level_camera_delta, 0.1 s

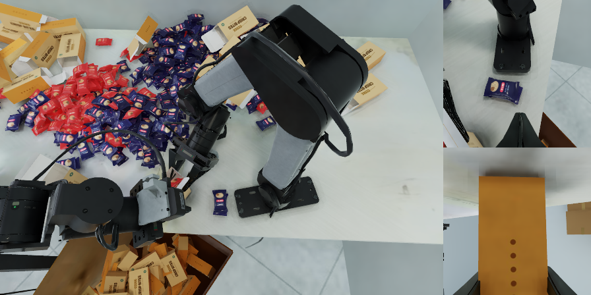R -103 528 171, -50 49 -71, 82 0 -57, 40. L -77 461 92, 78 60 19, 23 0 -97, 0. Camera 599, -1 90 44, 100 1 0

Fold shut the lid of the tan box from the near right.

R500500500500500500498 L477482519500502498500
